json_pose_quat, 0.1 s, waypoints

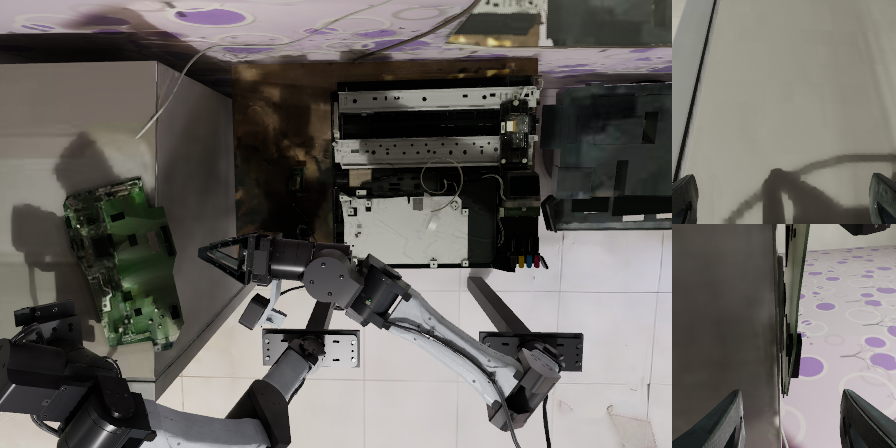R 273 322 385, 10 100 1, 5 -1 100, 49. L 157 559 447, 2 79 -61, 100 0 4, 86. Camera 399 96 1118, -12 7 -99, -1 -100 -7
{"right": {"position": [0.273, 0.322, 0.385], "rotation": [0.016, 0.052, 0.702, 0.710], "gripper": 0.049}, "left": {"position": [0.157, 0.559, 0.447], "rotation": [0.300, -0.629, -0.641, -0.322], "gripper": 0.086}}

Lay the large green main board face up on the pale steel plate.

{"right": {"position": [0.272, 0.335, 0.384], "rotation": [0.012, 0.060, 0.700, 0.711], "gripper": 0.048}, "left": {"position": [0.133, 0.558, 0.467], "rotation": [0.328, -0.624, -0.626, -0.333]}}
